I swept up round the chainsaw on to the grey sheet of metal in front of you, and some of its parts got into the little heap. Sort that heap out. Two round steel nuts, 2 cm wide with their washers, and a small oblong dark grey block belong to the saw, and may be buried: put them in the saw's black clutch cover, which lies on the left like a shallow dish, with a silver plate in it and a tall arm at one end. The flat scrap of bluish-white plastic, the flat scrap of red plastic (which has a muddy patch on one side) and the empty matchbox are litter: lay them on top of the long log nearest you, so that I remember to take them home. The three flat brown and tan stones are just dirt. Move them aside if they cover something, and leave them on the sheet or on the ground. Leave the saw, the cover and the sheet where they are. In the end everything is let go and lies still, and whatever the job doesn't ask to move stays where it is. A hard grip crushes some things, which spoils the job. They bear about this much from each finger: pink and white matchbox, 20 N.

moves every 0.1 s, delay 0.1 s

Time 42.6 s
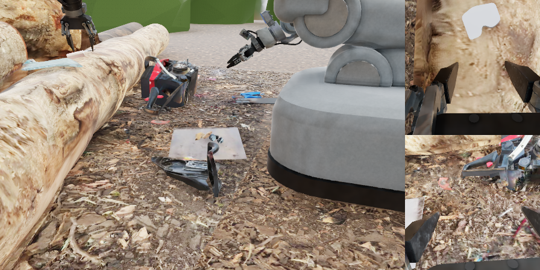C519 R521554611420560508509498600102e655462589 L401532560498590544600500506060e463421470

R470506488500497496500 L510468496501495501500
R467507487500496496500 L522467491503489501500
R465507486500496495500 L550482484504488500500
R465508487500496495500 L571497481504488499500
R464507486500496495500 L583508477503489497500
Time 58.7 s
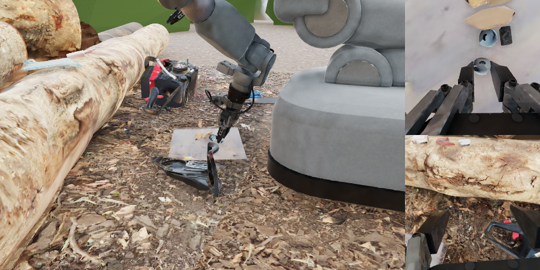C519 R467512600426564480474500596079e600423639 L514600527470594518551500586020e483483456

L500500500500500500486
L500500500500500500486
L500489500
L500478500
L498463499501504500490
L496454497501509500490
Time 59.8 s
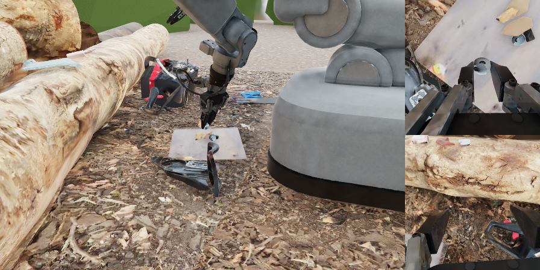C519 R467512600426564480474500596079e600423639 L498583507478594527576499565020e470456434

L454499443499516501490
L458501449499516501490
L461504452499515501490
L472516468499508501490
L480528478
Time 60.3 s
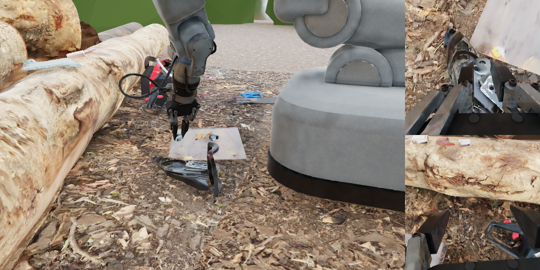C519 R467512600426564480474500596079e600423639 L479586484485594531590500544020e470439418

L494529492
L498526496
L500519501
L500514501
L500507501500500500514
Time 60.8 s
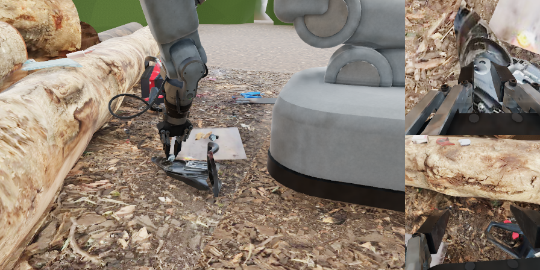C519 R467512600426564480474500596079e600423639 L478597482485594530590500544020e470445421

L500503502500500500512
L500500502501500500510
L500500502
hold
hold
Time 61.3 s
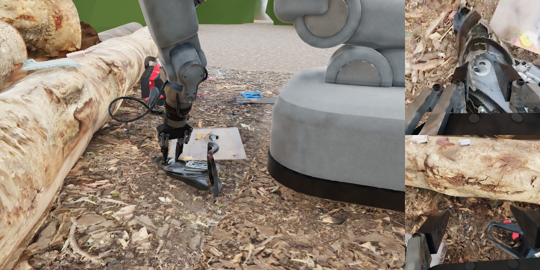C519 R467512600426564480474500596079e600423639 L478598482485594531590500544031e470444421

hold
L501489501
L500479501
L503469507500505500500
L507465513500509500500
L516476533500516500507
L524490549500522500507
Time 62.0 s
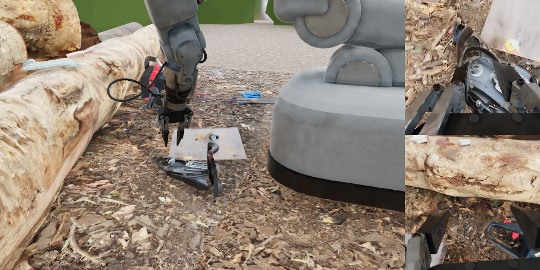C519 R467512600426564480474500596079e600423639 L480585488488594532595501532033e468438424

L530498560501523500511
L527499560501520500507
L528501559500520500510
L527501560500520500507
L526501558500519500510
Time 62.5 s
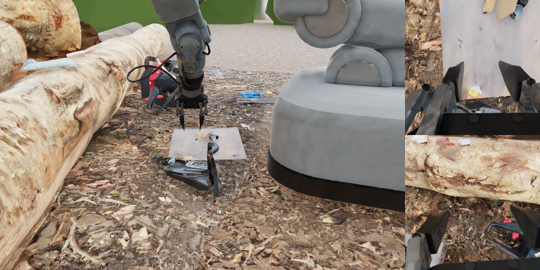C519 R467512600426564480474500596079e600423639 L494585515501594534600500498047e463440445

L524501557500519500507
L519500548501516500507
L514500540501513501500e505512524
L510501526500508501500e504514509
L509500522501505500500
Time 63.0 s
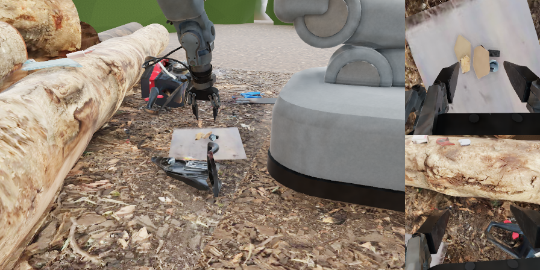C519 R467512600426564480474500596079e600423639 L504586538510594532595500469057e464443466

L505500511
L501500504e501504499
Le500503496
hold
hold
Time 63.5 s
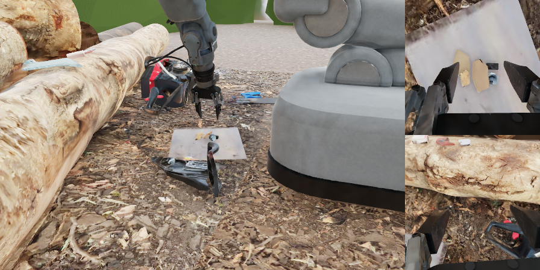C519 R467512600426564480474500596079e600423639 L506586542511594533594501466057e465446468

hold
L501511505499500500471
L502521511499499499471
L504526513500499499460e510531503
L502527511500499500476e511533498
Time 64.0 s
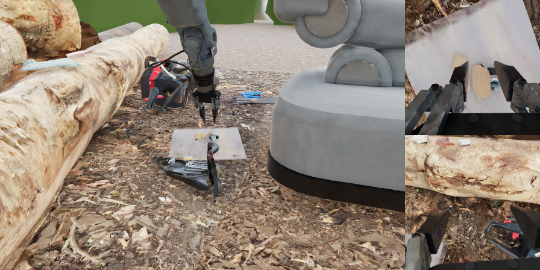C519 R467512600426564480474500596079e600423639 L507592545512594532594500466024e467451470

L502523505500499500486
L500518503
L499511500
L499508496e503512489
L497504490e501509481
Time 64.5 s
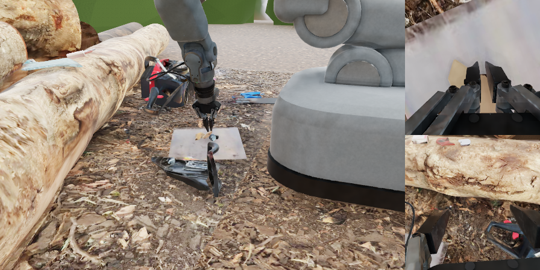C519 R467512600426564480474500596079e600423639 L506600546511594532594501466009e470460468

L496502485
L493501480
L493501476
L492502474
L492502474e498498478
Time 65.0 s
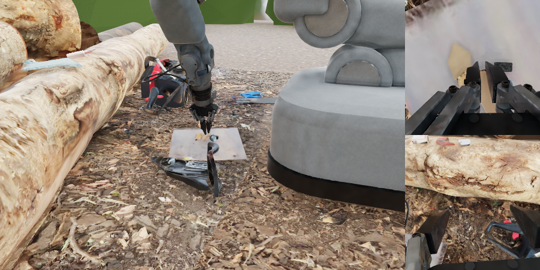C519 R467512600426564480474500596079e600423639 L504600540512594533594500467009e469460462

L494492479499506500500e495489484
L497482485498511500500
L506473496499516500533
L514471500500519500533
L518478501501516500540
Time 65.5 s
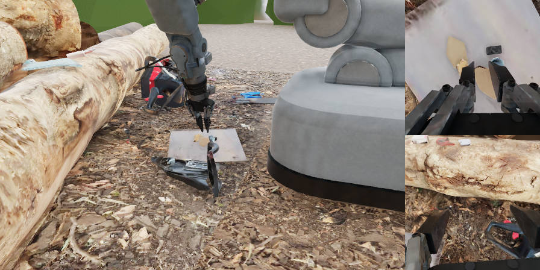C519 R467512600426564480474500596079e600423639 L504592533517594529587499451027e466452458

L514484500500512500524
L509492498499506500514e499497499
L503497501e500502495
L502500500
hold
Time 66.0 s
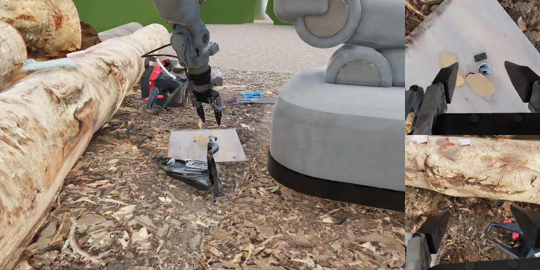C519 R467512600426564480474500596079e600423639 L508587533521594526580500439060e464448460

hold
hold
L500505510500498500489
L498510519500497501489
L496515529499495501476
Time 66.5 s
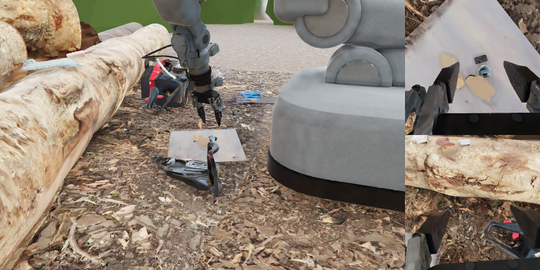C519 R467512600426564480474500596079e600423639 L508589536520594527581499441051e465450462

L494518534499494502482
L495520526500496502485
L497521515500498501494e510523506
L497518504e508520499
L499514502
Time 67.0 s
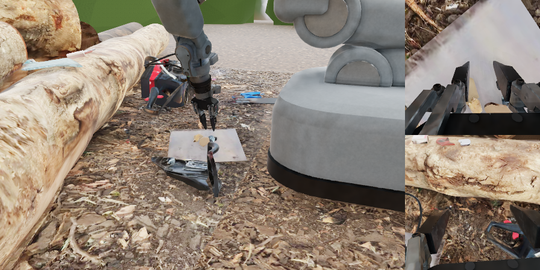C519 R467512600426564480474500596079e600423639 L507597546517595527584500445030e469459469

L499510501
L500507501
L501505502
L501504502e504509496
L502503504e504509496
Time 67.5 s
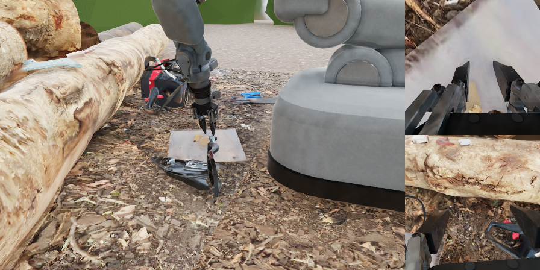C519 R467512600426564480474500596079e600423639 L506601547517595527584501446030e471463469

L503502505
L503502506
L504502507
L504502507
L500500500
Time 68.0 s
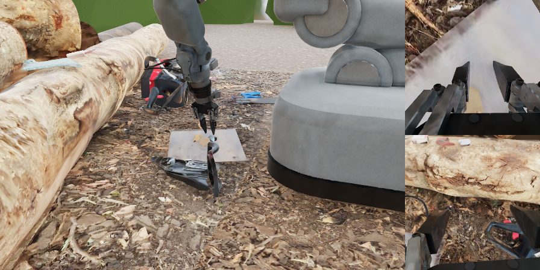C519 R467512600426564480474500596079e600423639 L507601549517595527584500446030e472465469

L500500500
L499502496
L499502496
L499501497
hold
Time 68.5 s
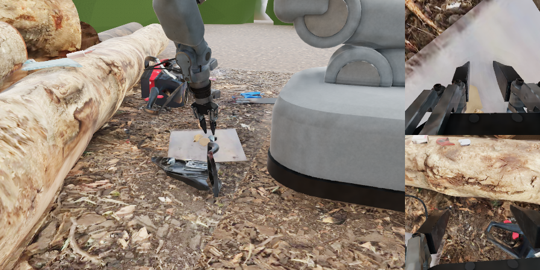C519 R467512600426564480474500596079e600423639 L507601548517595527584500446030e471464467

hold
L499491499500498500500
L499481499500495500500
L501474492501493500506
L505472485502492499506
L509480474502491498515
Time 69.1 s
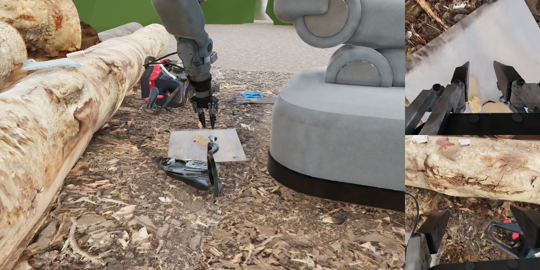C519 R467512600426564480474500596079e600423639 L506593544514595529589501455034e469461461

L510486471502492499511
L510492475500494499511e495489483
L509494483500496498506e495486496
L502496493
L500499496
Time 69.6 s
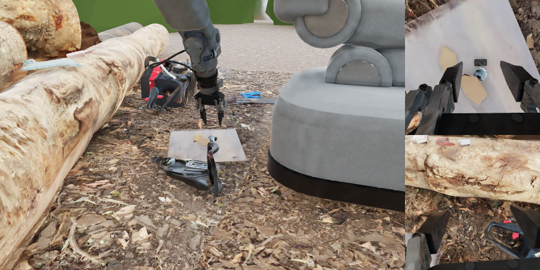C519 R467512600426564480474500596079e600423639 L509589534513594531593500464049e467458451

hold
hold
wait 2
L500505501495500502487
L501509503491500504487
L502514508493501504487
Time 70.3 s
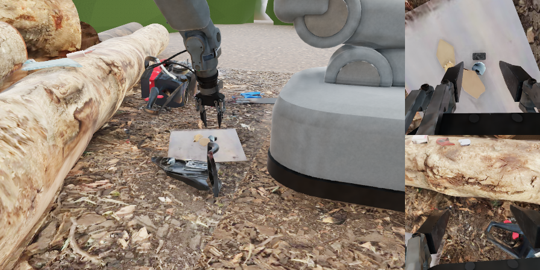C519 R467512600426564480474500596079e600423639 L509590533511596526593500464043e467458453

L501519506496501502494e503503533
L499520501e502500527
L496516500
L496514499
L500512500
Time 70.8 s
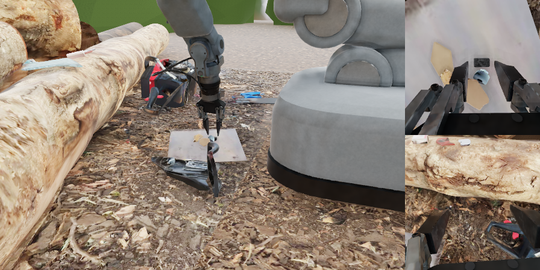C519 R467512600426564480474500596079e600423639 L509598535508597521593500463034e469460464

L501508500500500500472
L501504500500500500472
L502501501500500500482e500497507
L501500501500500500486e499496507
L500500501500501500486
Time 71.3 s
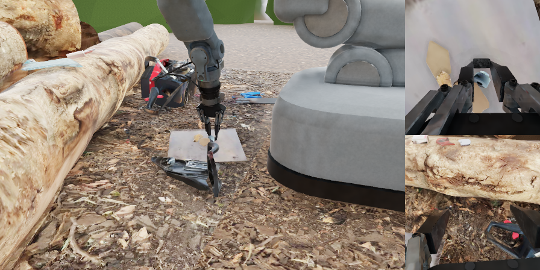C519 R467512600426564480474500596079e600423639 L509600534508597521593500464021e469461465

L500500500500500500486
hold
L500489501
L500478500
L498464498500496500490
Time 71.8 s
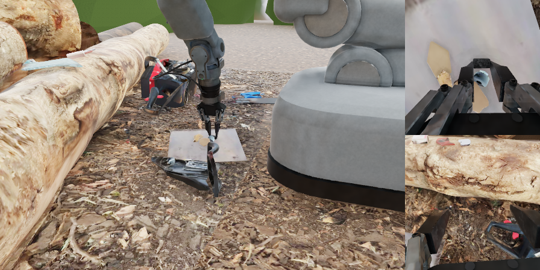C519 R467512600426564480474500596079e600423639 L509597534508597521593500463021e468457463

L498455496500492500490
L488465475501488500490e488468472
L479480454501484499490e490467461
L470494434499484500490
L472498435499485500490
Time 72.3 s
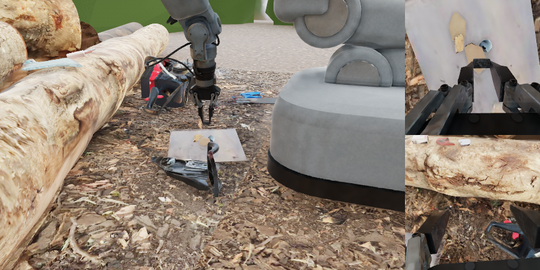C519 R467512600426564480474500596079e600423639 L501583521503597523599500483021e464446450

L473499436499485500490e503478450
L472499437500485500490e507477452
L474502442500485500490
L477505448499485500490
L486516467499492499490
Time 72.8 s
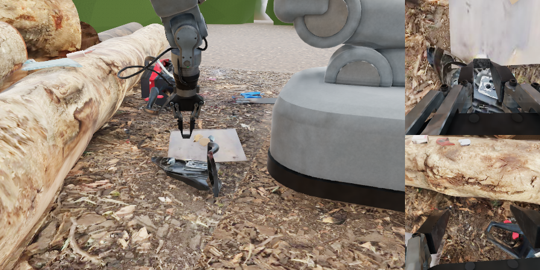C519 R467512600426564480474500596079e600423639 L487584489497597522599500513021e467439426

L490526481
L495528491
L499526494
L501520499
L500514500
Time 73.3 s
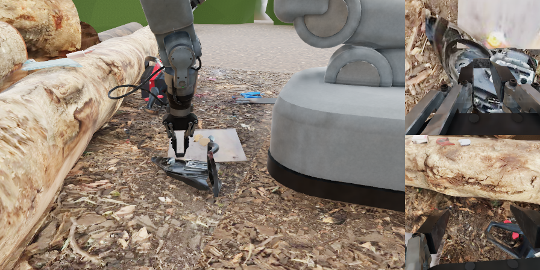C519 R467512600426564480474500596079e600423639 L484595484497598522599500515021e469443424

L499507501500500501514
L499503501500500500510
L500500502501500500507
L499500502
hold
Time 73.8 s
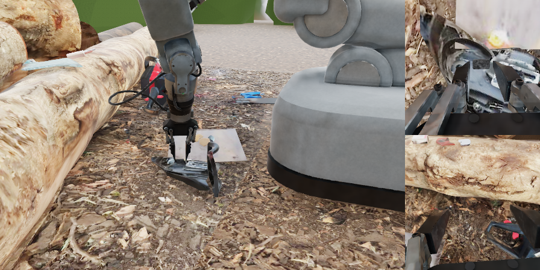C519 R467512600426564480474500596079e600423639 L484598484497597522599500514030e469445425

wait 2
L500489500
L500479500
L508471502499500500500
L517469504497502499500
L539481511496503499518
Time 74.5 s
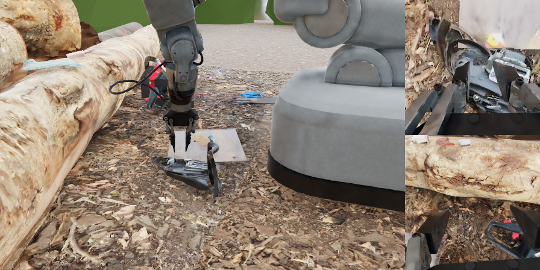C519 R467512600426564480474500596079e600423639 L487588484497598520599500514030e468442424

L551494515496504499518
L558500515497505497521
L546501512498503498512
L532501509499502499510
L524500507499502499505
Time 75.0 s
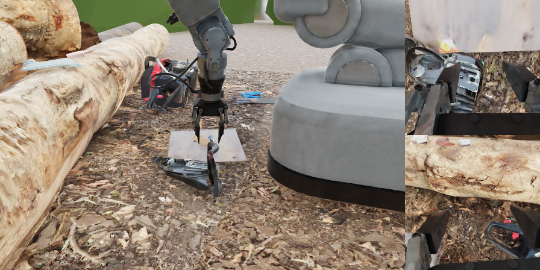C519 R467512600426564480474500596079e600423639 L507587490498599514600501509057e467446430

L511500504e498503512
L505500503e498499508
hold
hold
hold
